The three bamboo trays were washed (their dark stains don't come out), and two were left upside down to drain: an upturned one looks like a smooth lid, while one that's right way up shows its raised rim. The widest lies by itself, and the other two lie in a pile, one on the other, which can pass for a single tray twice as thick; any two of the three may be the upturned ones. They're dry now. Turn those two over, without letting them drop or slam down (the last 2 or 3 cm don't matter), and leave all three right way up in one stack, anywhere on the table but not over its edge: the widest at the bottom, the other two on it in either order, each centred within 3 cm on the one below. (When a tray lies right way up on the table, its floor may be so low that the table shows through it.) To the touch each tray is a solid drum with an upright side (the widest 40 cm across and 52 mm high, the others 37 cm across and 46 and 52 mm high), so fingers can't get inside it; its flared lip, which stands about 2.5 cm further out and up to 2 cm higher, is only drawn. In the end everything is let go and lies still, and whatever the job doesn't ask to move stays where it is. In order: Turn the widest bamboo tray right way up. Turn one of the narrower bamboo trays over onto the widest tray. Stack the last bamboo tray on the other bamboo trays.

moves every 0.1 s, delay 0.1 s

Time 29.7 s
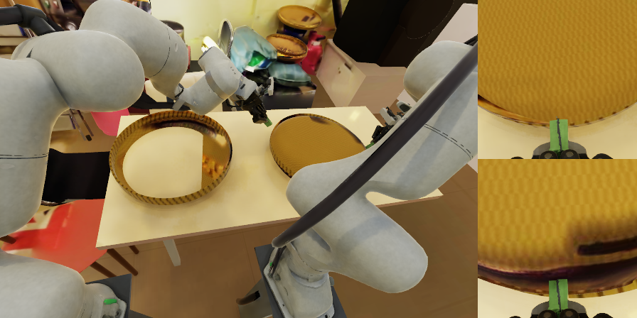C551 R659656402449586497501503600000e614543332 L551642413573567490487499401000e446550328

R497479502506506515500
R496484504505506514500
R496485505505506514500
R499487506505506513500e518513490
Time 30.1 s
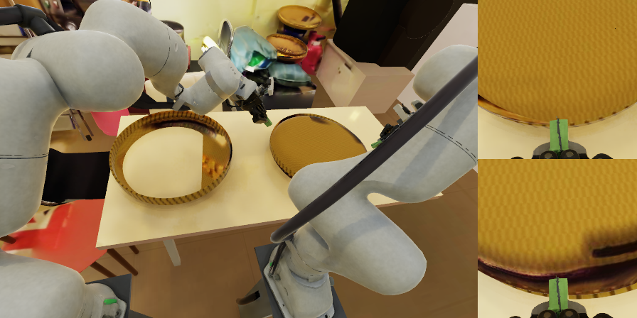C551 R659649398439579501506503600000e617543329 L551642413573567490487499401000e446550328

R500490508505505511500
R500491509505505510500
R500491509504505509500
R499490509504506509500
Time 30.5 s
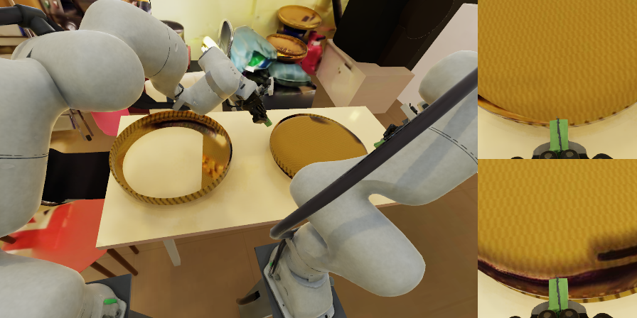C551 R659646396433574503508503600000e620545327 L551642413573567490487499401000e446550328

R499489509504506509500
R499490508504506509500
R500492509504505507500
R500495511504504505500
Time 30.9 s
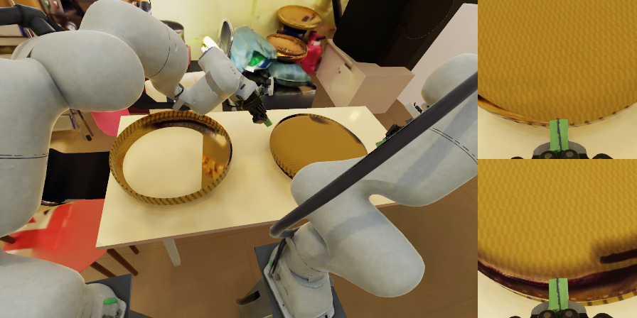C551 R659643395429570505511504599000e621546326 L551642413573567489487499401000e446550328

R499496512504504504500
R498497513504503504500
R498497513504503504500
R499497512504503504500
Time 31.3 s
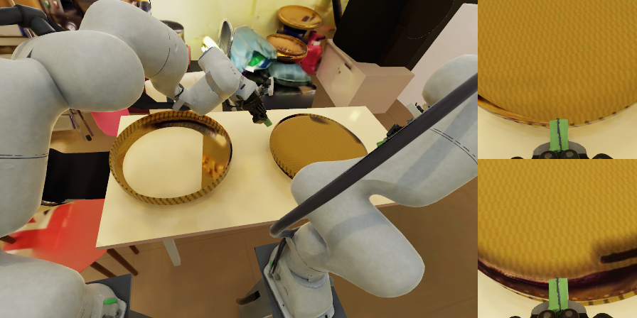C551 R659643395429570506511504599000e622546326 L551642413573567489487499401000e446550328

R500498510504503504500
R501499506503502503500
R501500503
hold
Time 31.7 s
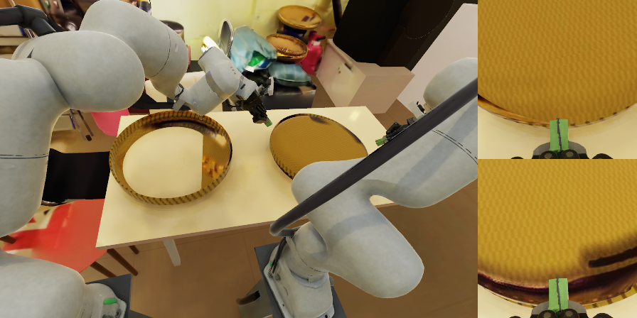C551 R659642398427567510514501599000e623547325 L551642414573567490487499401000e446550328

hold
hold
hold
hold
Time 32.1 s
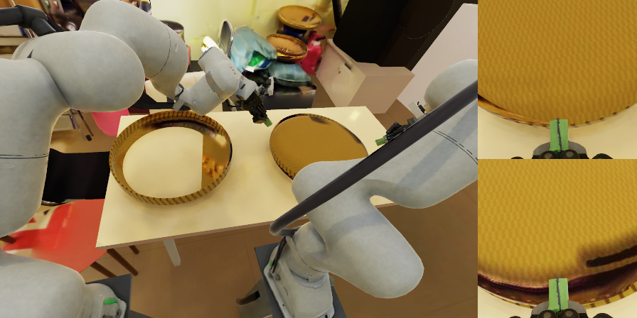C551 R659642398426566510514500599000e623548325 L551642414573567490487499401000e446550328

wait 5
R505512499 L508513499
R509523499 L514523497
R512528499 L517528498
R510534500 L516531500
R508534501 L513529504
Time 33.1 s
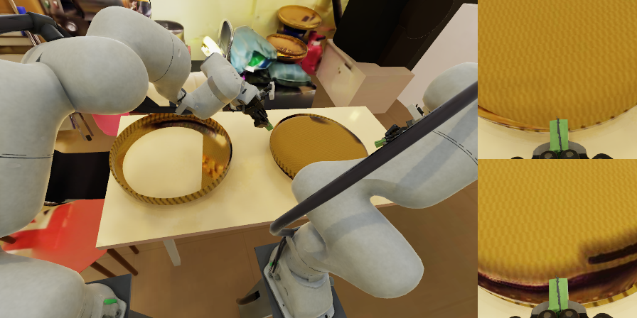C551 R659646398425566510514501599000e624550325 L554647412574567487486497401000e447553329

R505532501 L509525505503499500500
R504527501501499497500 L507521506503499500500
R504522501501498497500 L505517506503499500500
R504518500501498497500 L505514505503499501500
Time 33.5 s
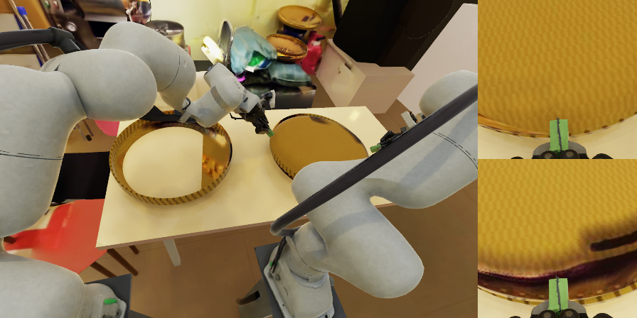C551 R659653398425565511515502599000e626554327 L556655411574566487486496401000e449558331

R501515500501498497500 L507510504504499501500
R500513500501498497500 L510508503504500501500
R497512499501498497500 L511507503503500501500
R496512499501498497500 L511506503503499501500
